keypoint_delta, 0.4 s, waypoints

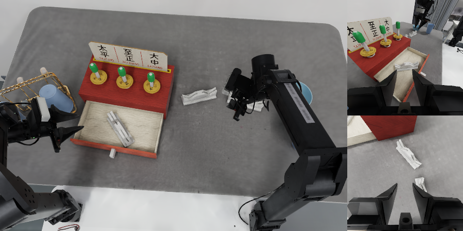R 218 759 369, -32 92 20, 45 -3 89, 40. L -280 717 271, 80 48 36, 45 -8 -89, 38. Camera 876, 2 92 38, 100 -2 0

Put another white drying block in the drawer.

R606510554508503469492506485 L500500500502500496498501504
